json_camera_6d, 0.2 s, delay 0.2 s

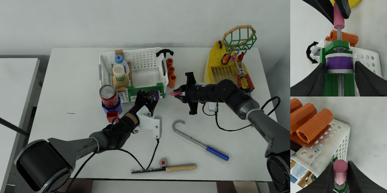R 119 -12 809, -53 0 85, 12 99 7, 15. L 32 3 804, 56 -55 61, 7 77 63, 36. Camera 854, -3 -44 -90
{"right": {"position": [0.119, -0.012, 0.809], "rotation": [0.840, -0.139, 0.525, 0.118, 0.990, 0.073], "gripper": 0.015}, "left": {"position": [0.032, 0.003, 0.804], "rotation": [0.824, 0.315, -0.471, 0.068, 0.771, 0.633], "gripper": 0.036}}

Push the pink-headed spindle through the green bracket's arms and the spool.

{"right": {"position": [0.114, -0.012, 0.809], "rotation": [0.843, -0.131, 0.522, 0.110, 0.991, 0.072], "gripper": 0.000}, "left": {"position": [0.031, 0.003, 0.804], "rotation": [0.824, 0.315, -0.471, 0.068, 0.771, 0.633], "gripper": 0.025}}
